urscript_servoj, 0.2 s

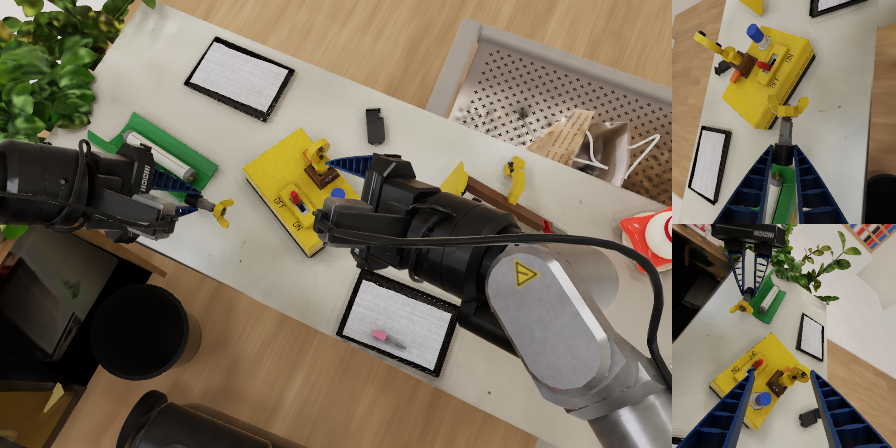R joints -65 -81 60 -107 48 -37 -5, 424 -78 196, 23 80 -55, 84 13 53, 55. L joints -44 81 -47 -131 -110 -41 -62, 372 111 110, 39 -56 -73, -90 -7 -43, 20. Camera 228 -157 758, 27 10 -96, 35 -94 0
servoj([-1.1396, -1.4183, 1.0528, -1.8656, 0.8308, -0.6484, -0.0907]) # right
rq_move(117) # right
servoj([-0.7749, 1.4066, -0.8182, -2.2937, -1.9217, -0.7081, -1.0765]) # left
rq_move(205) # left

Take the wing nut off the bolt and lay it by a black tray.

servoj([-1.1110, -1.3839, 1.0309, -1.7971, 0.7074, -0.7003, 0.1362]) # right
rq_move(114) # right
servoj([-0.6266, 1.3438, -0.6987, -2.4099, -2.3684, -0.6255, -1.1725]) # left
rq_move(255) # left
